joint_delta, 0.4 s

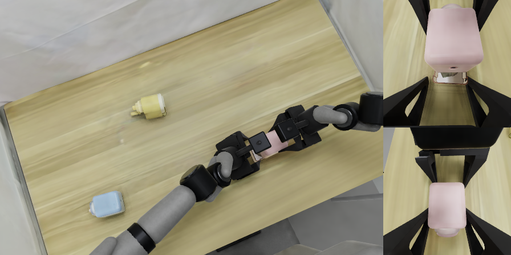R joints -42 81 -76 -121 16 -1 -37, 276 -144 69, -2 63 -78, 100 3 -1, 53. L joints -25 44 -71 -121 11 31 -22, 281 -77 24, 4 -70 -71, -100 -4 -1, 64. Camera 197 131 945, 22 -9 -97, -39 -92 0

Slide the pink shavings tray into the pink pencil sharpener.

R512488500513487495510495 L536553487482486430517501
